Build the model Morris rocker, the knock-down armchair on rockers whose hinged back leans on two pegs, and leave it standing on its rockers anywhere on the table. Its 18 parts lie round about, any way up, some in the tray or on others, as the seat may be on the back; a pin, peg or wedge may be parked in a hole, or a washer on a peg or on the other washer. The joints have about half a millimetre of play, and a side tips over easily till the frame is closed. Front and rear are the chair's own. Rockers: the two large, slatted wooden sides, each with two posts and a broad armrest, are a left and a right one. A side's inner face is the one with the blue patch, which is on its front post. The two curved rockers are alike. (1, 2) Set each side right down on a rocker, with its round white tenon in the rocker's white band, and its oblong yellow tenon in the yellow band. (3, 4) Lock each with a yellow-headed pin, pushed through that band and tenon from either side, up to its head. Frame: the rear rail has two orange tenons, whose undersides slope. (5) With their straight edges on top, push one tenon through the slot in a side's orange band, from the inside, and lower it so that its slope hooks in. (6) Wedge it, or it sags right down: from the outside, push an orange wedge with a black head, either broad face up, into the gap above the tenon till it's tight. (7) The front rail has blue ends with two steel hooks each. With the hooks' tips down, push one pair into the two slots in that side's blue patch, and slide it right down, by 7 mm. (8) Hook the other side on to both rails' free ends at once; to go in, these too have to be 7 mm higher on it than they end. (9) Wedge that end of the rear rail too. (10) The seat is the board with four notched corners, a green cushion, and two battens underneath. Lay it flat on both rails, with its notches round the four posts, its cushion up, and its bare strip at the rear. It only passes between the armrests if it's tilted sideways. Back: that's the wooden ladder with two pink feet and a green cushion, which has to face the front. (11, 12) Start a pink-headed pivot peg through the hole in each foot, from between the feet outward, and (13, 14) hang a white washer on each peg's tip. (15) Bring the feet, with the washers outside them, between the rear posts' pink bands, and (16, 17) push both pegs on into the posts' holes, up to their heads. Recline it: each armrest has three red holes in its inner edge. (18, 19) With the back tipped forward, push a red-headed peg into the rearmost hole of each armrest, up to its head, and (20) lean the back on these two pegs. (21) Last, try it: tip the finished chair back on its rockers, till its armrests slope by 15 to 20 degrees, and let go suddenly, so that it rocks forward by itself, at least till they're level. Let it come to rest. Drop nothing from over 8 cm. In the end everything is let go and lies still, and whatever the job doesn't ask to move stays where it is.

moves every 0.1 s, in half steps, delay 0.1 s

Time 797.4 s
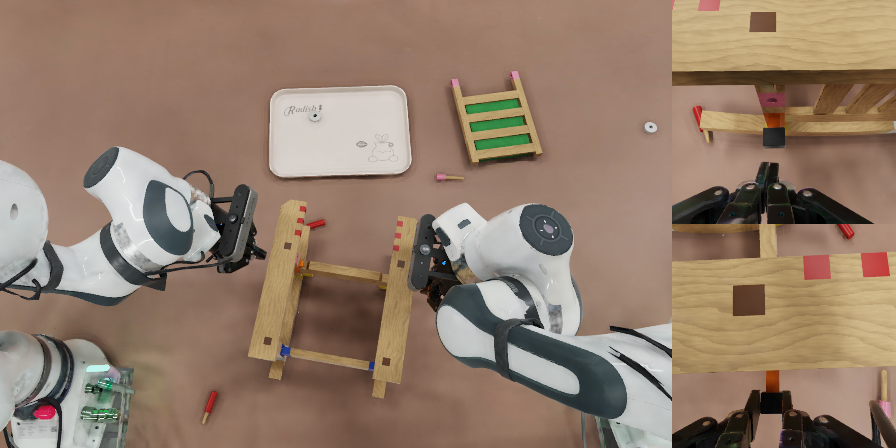C570 R537738306475597506520500598020e610599237 L459738320547588491480500402000e383591277

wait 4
L502498500
L504498498500498500500
L510498496
L514500494500496502500
L516500494
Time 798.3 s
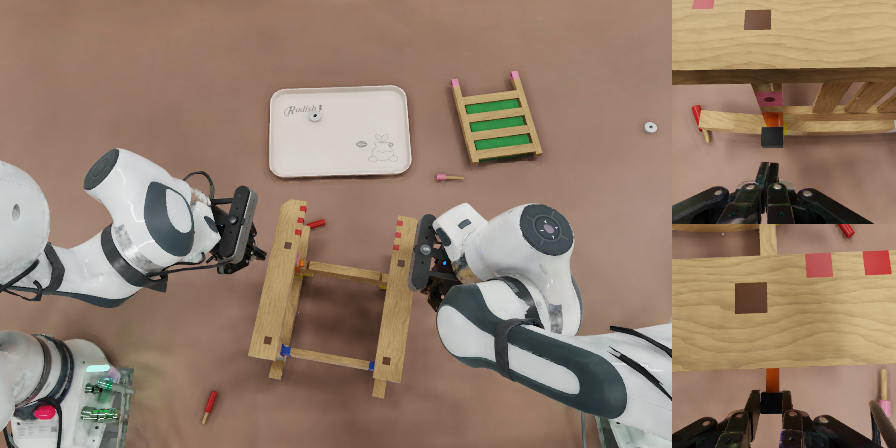C570 R537738306475597505520500598020e610599237 L460739320547588491481500402000e384591277

L518500496
L518500496
L518502498
L516502498498494502500
R498500500 L514502498498494502500
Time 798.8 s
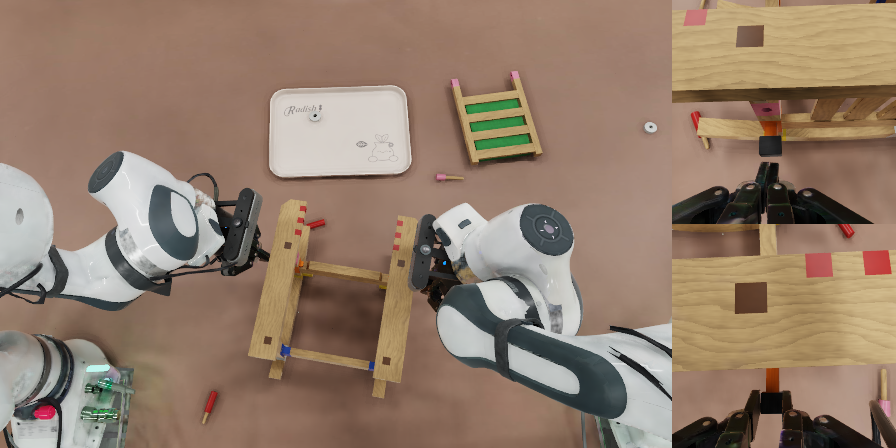C570 R537738306475597506520500598020e610599237 L462738319547588492480501402000e384591277

R494500500 L510502498498494502500
R492502500 L508502498498494502500
R490502500 L508502498498496502500
R486504502 L506500498
R484502504 L504500498
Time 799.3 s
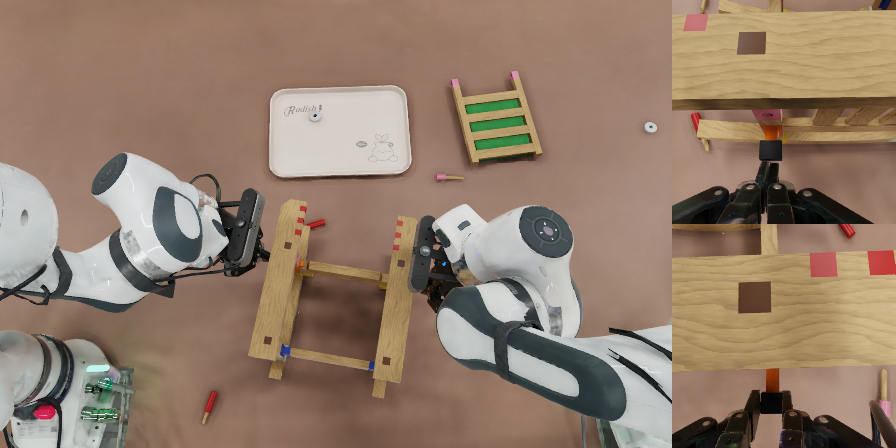C570 R537739306475597506520499598020e610599237 L463738319547588492482501402000e385591277

R480500504
R476498502
R474498502
R472496500
R470494498e488504502
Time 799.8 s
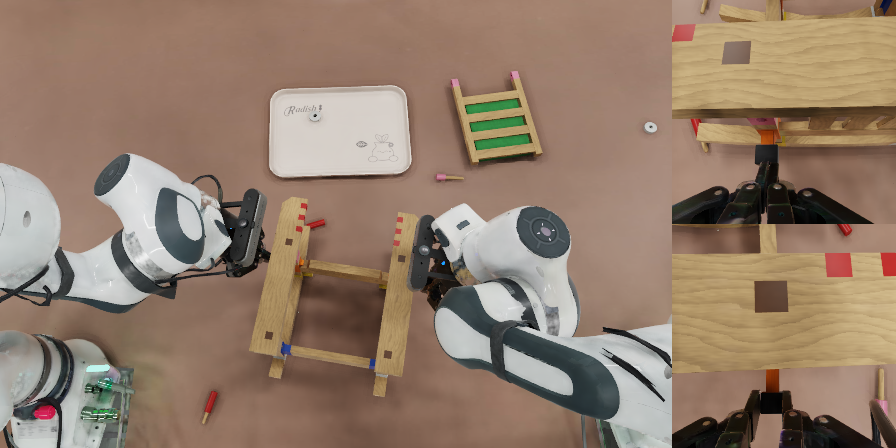C570 R537740307476597507520498598020e608600237 L463738319547588492483500402000e385591277

R470494496e490504500
R472494496
R472494496
R472494494
R472494494
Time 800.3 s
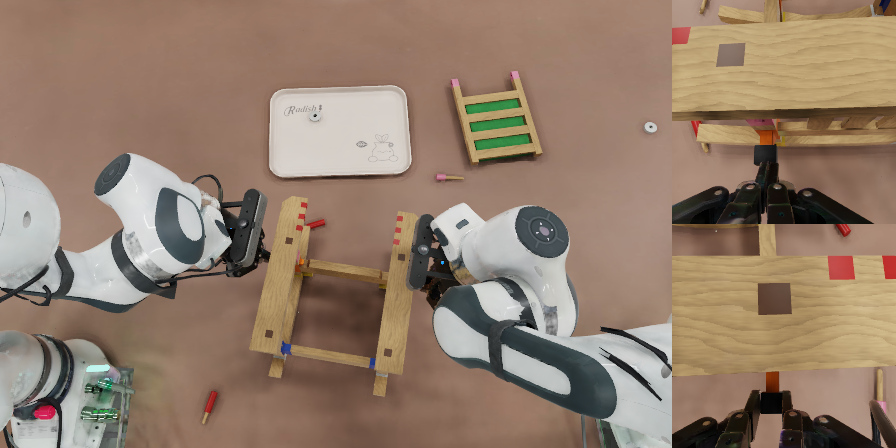C570 R537739307476597507520498598020e608600237 L463738319546588492482501402000e385591277

R474494494
R476494492496500504490
R478494492
R478494492
R478494492
R478494492
R478494492
R478494492
R478494492
R478494492
R478492492496498504490
R478492490494498504490
R478492490494496504490
R478492490494496506490
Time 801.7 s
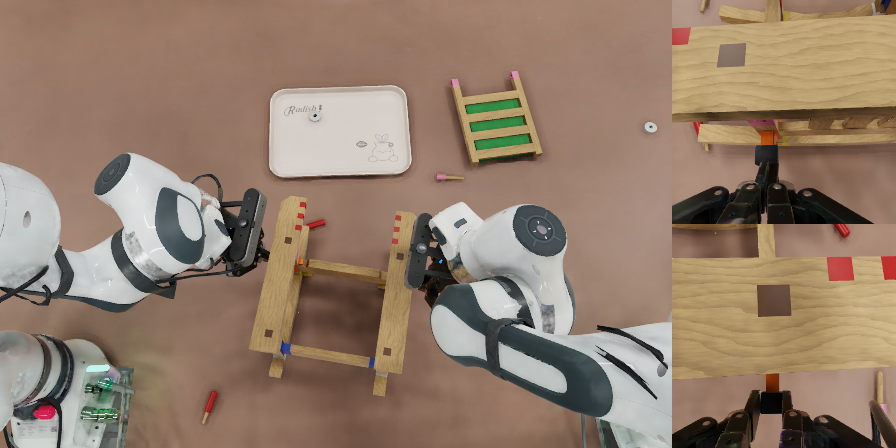C570 R536740308476597507521498598020e607600237 L463739319546588492482501402000e385591277

R478490490492494506490
R480490488492494506490
R494494494492496504490
R508498500494498502490
R508500500494498502490
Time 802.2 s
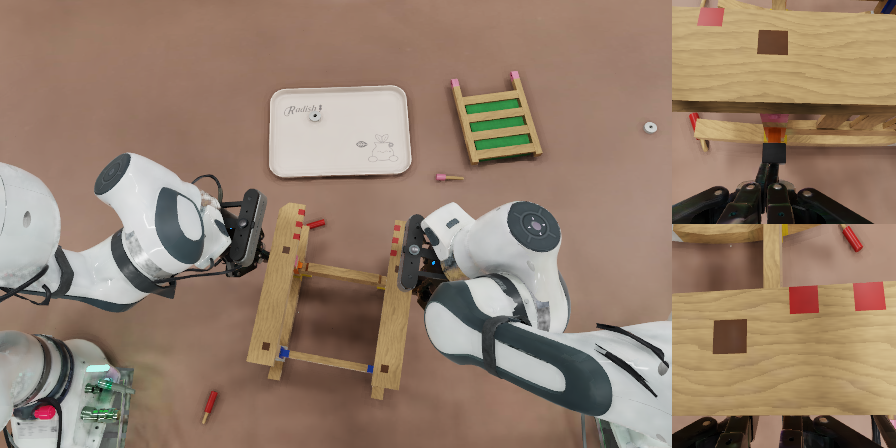C570 R532738306474596503517501598020e607600237 L463739319546588492482500402000e385591277

R508500500494498504490
R508500500
R508500500
R508502500
R508502498
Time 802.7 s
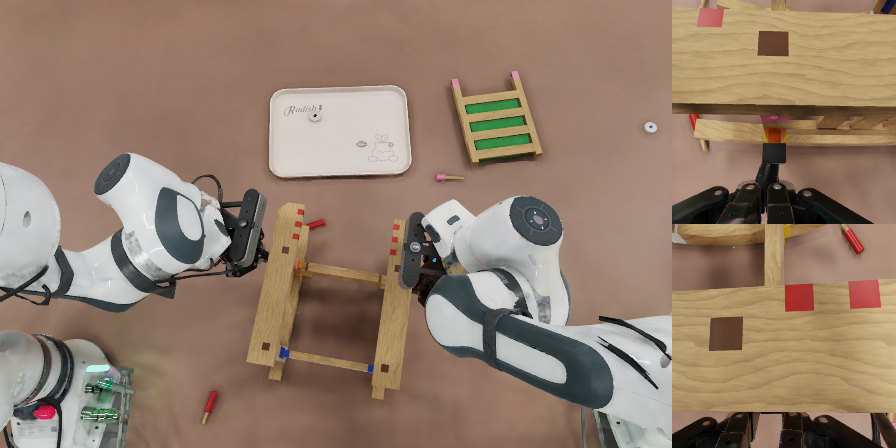C570 R532738306472596502516503599020e607599239 L463739319546588492482500402000e385591277

R508504496e506494512
R508504496
R508504496
R508504498
R506504498
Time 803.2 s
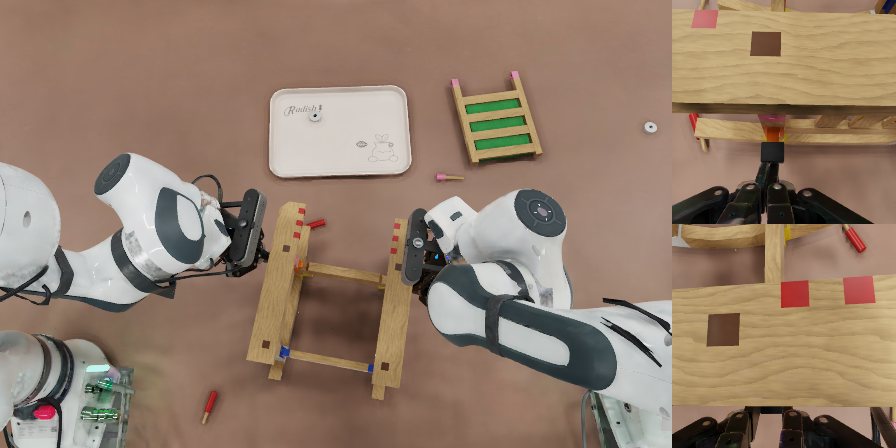C570 R532738306471596499517506598020e608598241 L463739319546588492482500402000e385591277

R506504498
R506502498
R506502500
R504502500
hold
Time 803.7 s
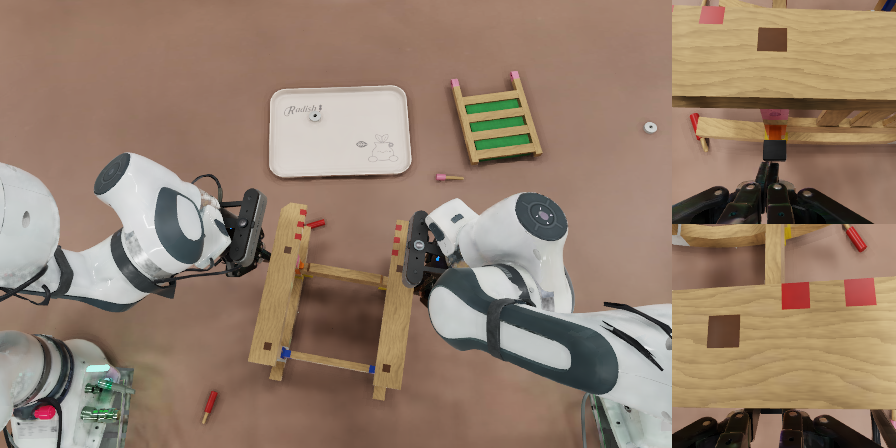C570 R533738306471596500516505599020e608598241 L463738319546588492482501402000e385591277

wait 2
R502502502502500498490 L500502500
L502502500
R500502504506500496490
R500504506506500496490 L504502500
R498504508508502496490 L506502500
R496504510508502496490 L506502500
R494504510506504496490 L508502502
R492504508504504498490 L508502502
R490502508 L508502502
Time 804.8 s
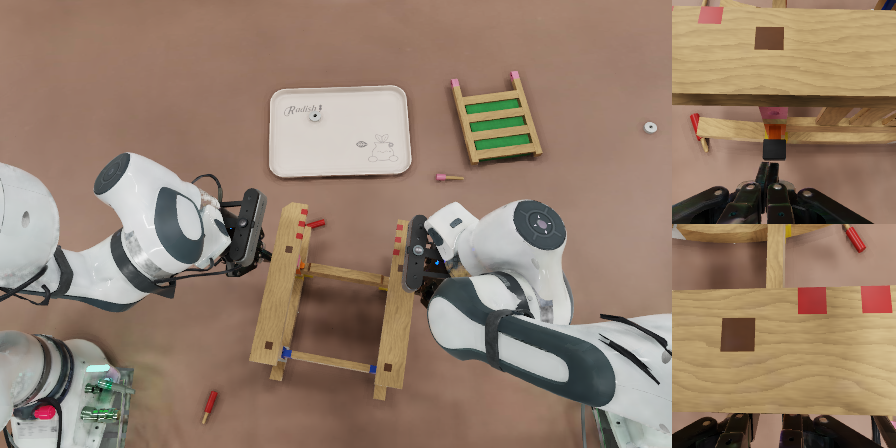C570 R533739306473596504515500599020e608599239 L463738319546588492482501402000e385591277

R486500506 L508502502
R484500506 L508502502
R482500506 L508502500
R480498506 L506504500
R478498506 L504504500
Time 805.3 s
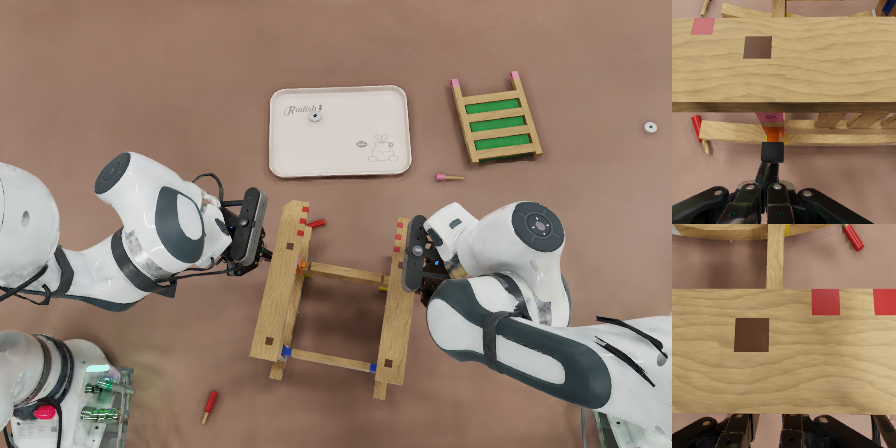C570 R533739307473596504515500599020e607599239 L464738319547588492482501402000e385591277

R476496504 L502506500
R474496504 L500506500
R474496504 L500506500
R474496502 L500506500
R476496502 L500506500
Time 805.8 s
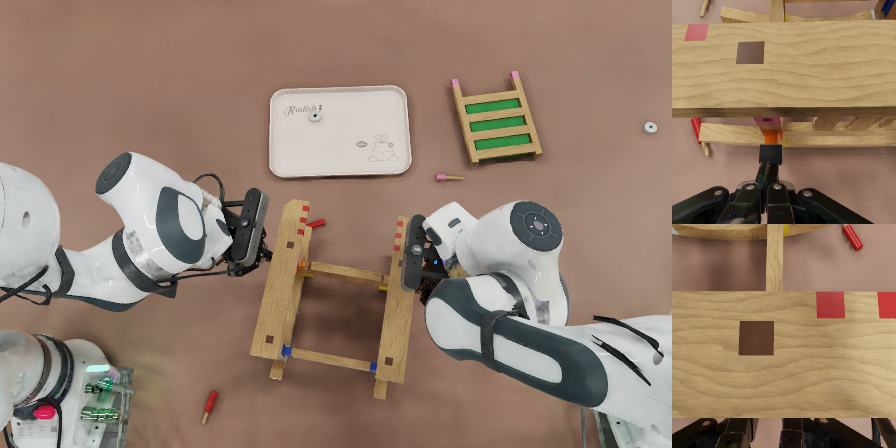C570 R533739307473596505515499599020e606600239 L464738319547588492482501402000e385591277

R478494502 L500504502
R478494502
R480494502
R486496504
R488496502
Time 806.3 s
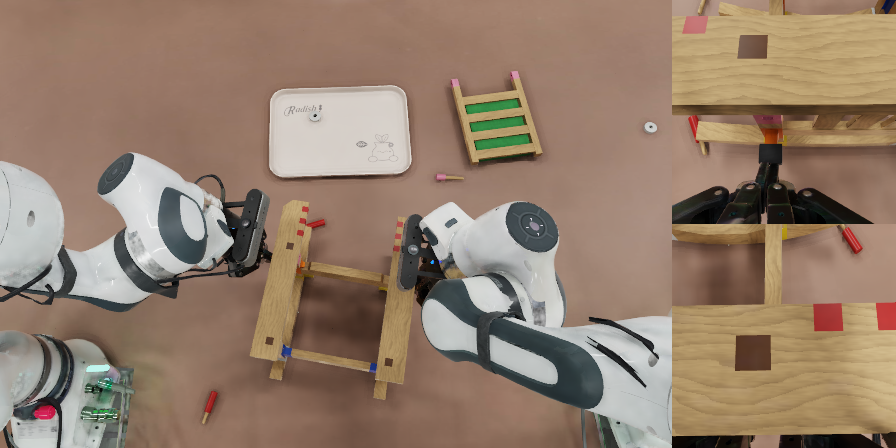C570 R532739307473596505517500599020e605600239 L464739319546588492482500402000e386591278

R488494502
R488494502
R488494502
R488494502
R488494502
R488494502
R488494502
R488494502
R488494500 L502498500
R486494500 L504498500
R484492500 L506498500
R484492500 L508498498
R482492500 L508498498
R480490500 L510496498
R478490500 L512496498
R478490500 L512496496
R478490500 L512496496
R478490500 L512496496
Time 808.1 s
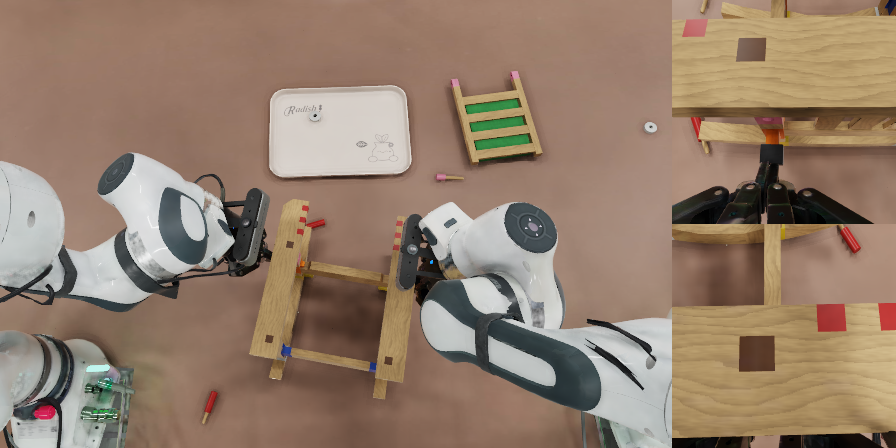C570 R532740307474596505517499599020e605600239 L464739319546589492482501402000e386591278

R478490500 L514496496
R478490500 L512496496
R478490500 L512496496
R478490500 L512496496
R478490500 L512496496
R478490500 L512496496
R478490500 L512496496
R478490500 L512496496
R478490500 L512496496
R478490500 L512496496
R478490500 L512496496
R478490500 L512496496
R478490500 L512496496
R478490500 L512496496
R478490500496500502490 L512496496
R478488500 L512496496
R478488500494500502490 L512496496
R478488498494498502490 L512496494
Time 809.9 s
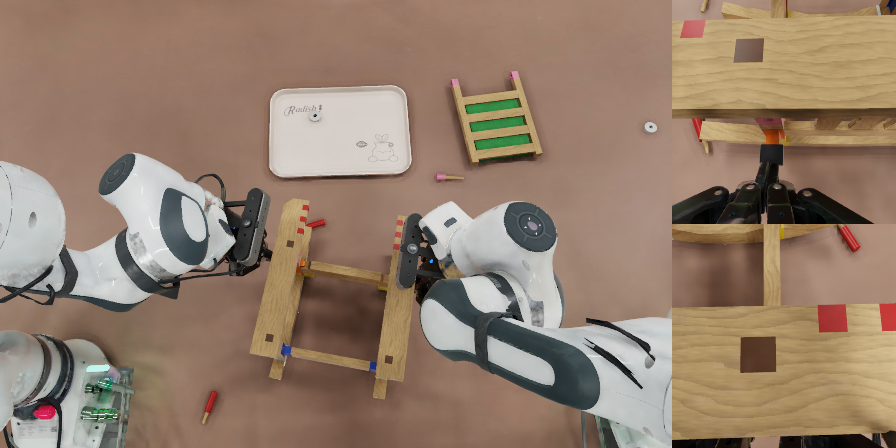C570 R532740307474596505518500598020e605600239 L464739319546589493482501402000e386591278

R478488498492498502490 L512496494
R478488498494498502490 L512496494
R478488498494498502490 L512496494
R478488498494498502490 L512496494
R478488498496498502490 L512496494
